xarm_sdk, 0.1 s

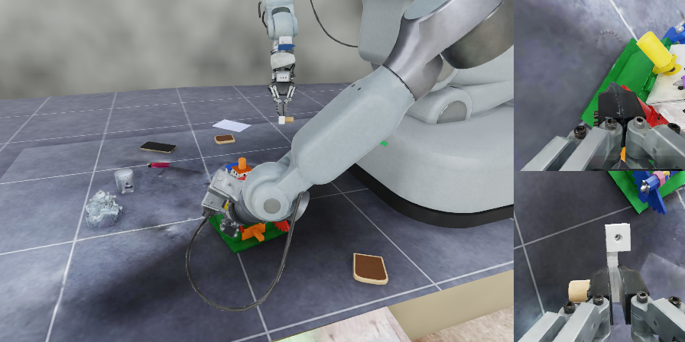R 250 -173 235, 14 43 -89, 95 -30 1, 8. L 524 126 94, 16 -69 -71, -58 -65 50, 0. Camera 642 747 584, -28 -83 -48, -95 31 0
right.set_servo_cartesian([250.3, -172.9, 235.0, 179.5, -26.9, 72.9])
right.set_gripper_position(67)
left.set_servo_cartesian([523.6, 125.7, 94.1, 145.0, -30.1, -22.6])
left.set_gripper_position(0)

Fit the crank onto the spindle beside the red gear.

right.set_servo_cartesian([254.9, -150.1, 220.9, 180.1, -26.5, 75.8])
right.set_gripper_position(0)
left.set_servo_cartesian([520.7, 125.5, 92.3, 144.9, -29.7, -22.8])
